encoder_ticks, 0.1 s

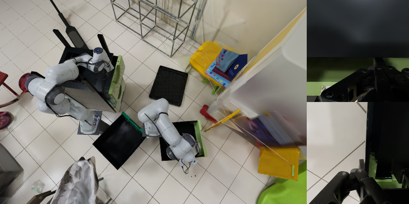R joints -146 76 15 -107 21 188 -83, -327 -696 186, 4 -21 -98, 99 13 1, 47. L joints -30 -13 3 -146 1 135 66, 388 101 680, 1 0 -100, 99 -10 1, 0. Camera -313 -311 1944, 32 1 -95, 3 -100 0
385,2917,2217,834,2292,4191,1099,47,1702,1900,2080,382,2061,3580,2800,0

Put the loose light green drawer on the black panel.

404,2988,2204,917,2284,4185,1105,37,1678,1958,2056,420,2050,3595,2773,0
